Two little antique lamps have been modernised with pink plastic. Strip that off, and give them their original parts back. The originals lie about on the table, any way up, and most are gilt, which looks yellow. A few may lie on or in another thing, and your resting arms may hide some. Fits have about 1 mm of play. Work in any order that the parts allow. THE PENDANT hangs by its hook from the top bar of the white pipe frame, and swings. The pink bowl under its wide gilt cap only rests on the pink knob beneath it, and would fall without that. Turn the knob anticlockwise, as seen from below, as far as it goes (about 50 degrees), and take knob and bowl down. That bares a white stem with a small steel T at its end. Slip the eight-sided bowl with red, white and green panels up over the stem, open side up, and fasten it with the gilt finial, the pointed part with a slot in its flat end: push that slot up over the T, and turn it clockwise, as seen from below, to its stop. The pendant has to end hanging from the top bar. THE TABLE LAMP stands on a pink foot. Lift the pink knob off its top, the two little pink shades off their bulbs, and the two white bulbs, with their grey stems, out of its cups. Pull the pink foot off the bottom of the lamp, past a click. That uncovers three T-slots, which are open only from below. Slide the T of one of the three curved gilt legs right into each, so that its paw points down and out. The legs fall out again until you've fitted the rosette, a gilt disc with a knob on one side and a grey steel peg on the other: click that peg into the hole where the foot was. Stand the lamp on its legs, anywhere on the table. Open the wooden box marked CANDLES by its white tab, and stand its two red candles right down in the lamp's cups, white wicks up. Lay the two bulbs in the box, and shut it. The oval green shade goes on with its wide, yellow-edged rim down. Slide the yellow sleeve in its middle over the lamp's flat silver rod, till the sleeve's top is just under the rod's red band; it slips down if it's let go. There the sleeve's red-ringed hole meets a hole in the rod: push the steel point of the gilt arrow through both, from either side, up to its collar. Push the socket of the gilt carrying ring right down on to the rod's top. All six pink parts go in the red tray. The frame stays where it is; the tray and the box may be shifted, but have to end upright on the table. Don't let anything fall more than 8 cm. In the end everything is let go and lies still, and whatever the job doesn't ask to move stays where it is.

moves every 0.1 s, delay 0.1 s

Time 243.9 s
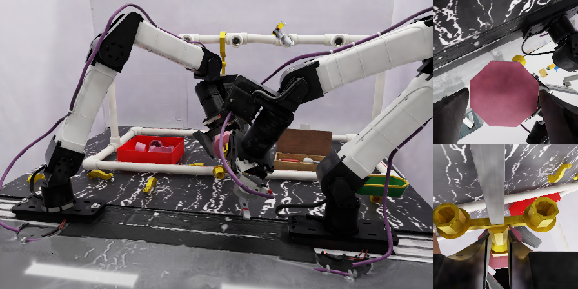C518 R508567424462582542408467480021 L508563438538573444587451496088

L500501501499499500477
L501500500500500500487
L501500500500500500487
L500500500500500500487
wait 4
R501504495498499498490 L502500504501499499490
R501508491496497497490 L503500509503499498490
R503511489494497496490 L503500513504498498490
R504513487493496495490 L504500516505497497490
R505516483491495494490 L505500520507497496490
R506519480489494493490 L505499524508496496490
R508521478488493492490 L506499528509495495490
R509524475487492491490 L507498531510495494490
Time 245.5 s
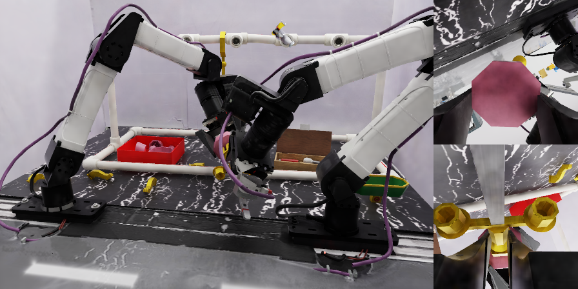C518 R509568424462583542407468480021 L507563438538573444588452497074

R508523476487493492490 L507498529510495494490
R508520478489493493490 L508496525509496494490
R511519483491495492490 L506495518508498496490
R513519484491496491490 L505494516507498496490
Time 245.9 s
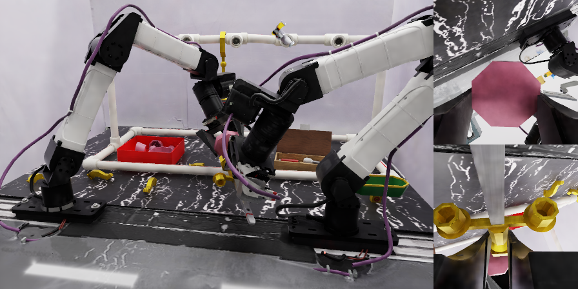C518 R508571420461586533408468477021 L508564444543575449586449498074

R514518485492496491490 L504493518507497496490
R515518485492496491490 L504492519507497496490
R515517486493496491490 L504491518507497496490
R514516488494497491490 L503491515506498497490
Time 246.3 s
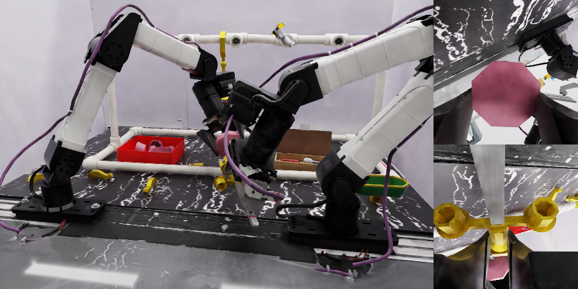C518 R508572418462588529408468477021 L508565447544575452586448498074

R513514489495497492490 L504491512506498497490
R513513490495498493490 L504490511505499497490
R513513491496498493490 L504490511505499497490
R513512492496498493490 L504490510505499497490
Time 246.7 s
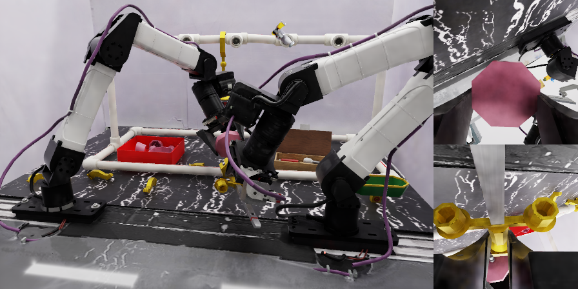C518 R509573417463589527408469476021 L509565448545576453586448498074

R512511493496498493490 L503491509505499497490
R509507495497499495490 L501494506503499498490
R505504497498500497490 L500496503
R502502499 L501499502
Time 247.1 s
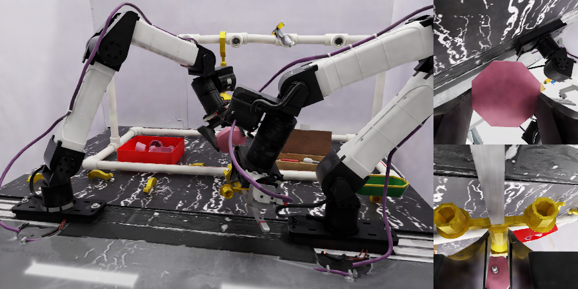C518 R511576415467592524407473475021 L509563450547577456585447497074

hold
hold
hold
hold
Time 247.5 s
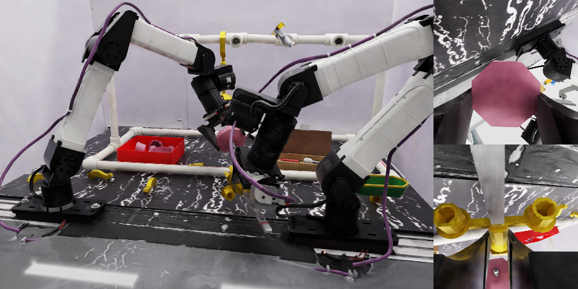C518 R512576415469592523407474476021 L509562450547577456584446497074

hold
R499498501
R499498501
R499498501
R499498501
hold
R499498501
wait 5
L490507511508497506490
L480513522517494512490
L460512532525489516490
L443507537531485518490
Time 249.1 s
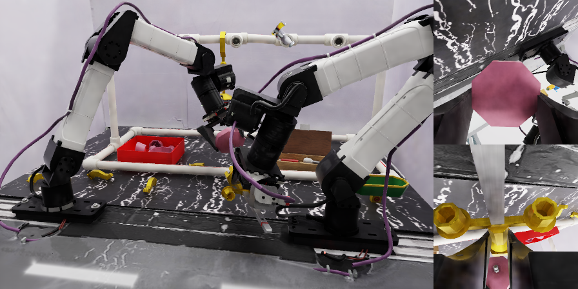C518 R512576415469592523406474476021 L508564453545581463587450495074

L428502543534481519490
L423500551536479519490
L425503555536478519490
L425509555534478520490
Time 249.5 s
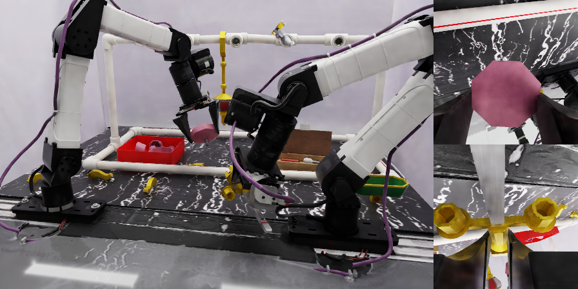C518 R512576415469592523407474476021 L489562464536593496593464496074

L427511554532479520490
L429509554531480520490
L429504558531480519490
L428501561531480520490
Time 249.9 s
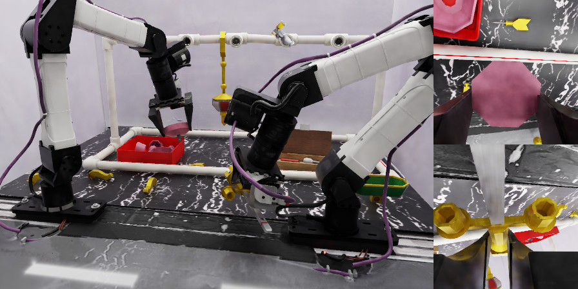C518 R512576415469592523407474476021 L469563478519594528597478508074

L428500560530480520490
L428501557528479521490
L436503552525481519490
L444504549522482517490
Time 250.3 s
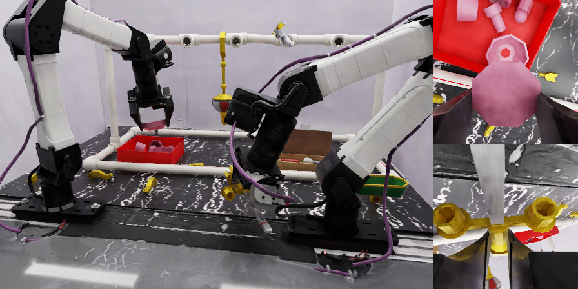C518 R512576415469592523407474476021 L450563493498586551597488523074

L459515537517487513490
L471525526512490510490
L481536514507494509490
L486541507503496508490
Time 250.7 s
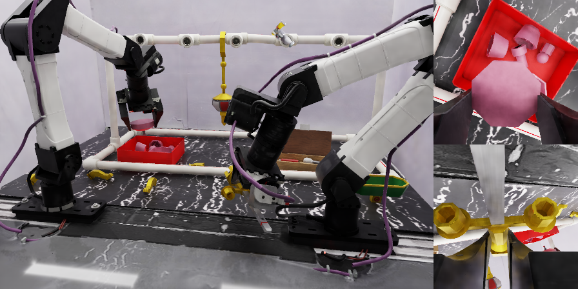C518 R512576415468592523407474476021 L439567501486578560594492533074

L486541503501497509490
L485539499500497509490
L486528500501497508516
L487518502502497508516
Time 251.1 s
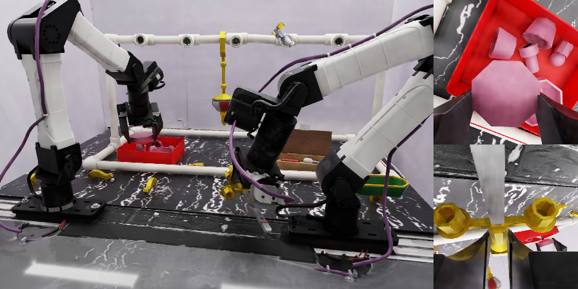C518 R512576415468592523407474475021 L438577500484580558594495533075

L488510504503497507514
L487509503502497507500
L487511500500497508500
L486512499499497508500
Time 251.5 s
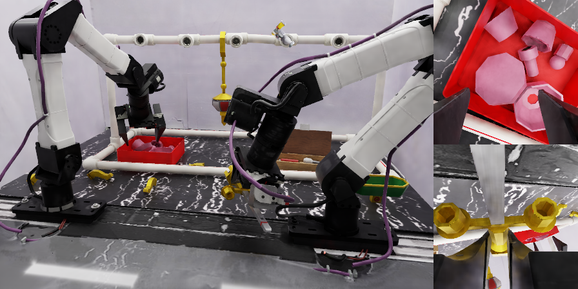C518 R512576415468592523407474475021 L439578502484578560594494534089

L487512498499498507500
L489509497499498506500
L493504498500499503500
L497499501
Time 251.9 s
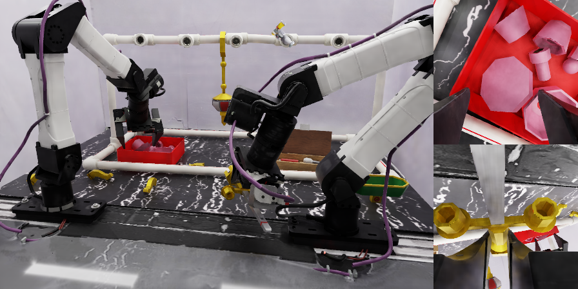C518 R512576415468592523407474475021 L436581501478578559593500535089

L500499501
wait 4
R487490508503503507490 L497495491496500502500
R474480516505506514490 L493489484492500504500
R463467524507510521490 L496472487495494499500
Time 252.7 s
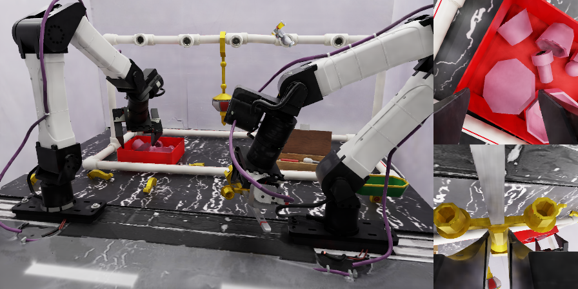C518 R511575415467591524407473476021 L434581501476578559593502536089

R457459531508512525490 L501452496501487492500
R459453535509514527490 L497456485505476485460
R461450535509514529490 L489469468505467482460
R466445534509513531490 L479489450502460480460
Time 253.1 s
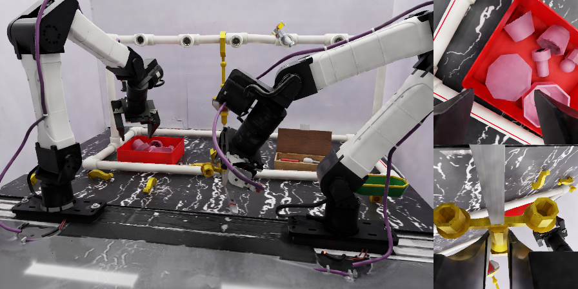C518 R501565422452581533412455482021 L434572499475579556589496546065

R469441534509513533490 L474503442499457479487
R473436533509512534490 L472515440496455480491
R475430532509512536490 L473519441496454481500
R478424529510511538490 L477520446496456481500
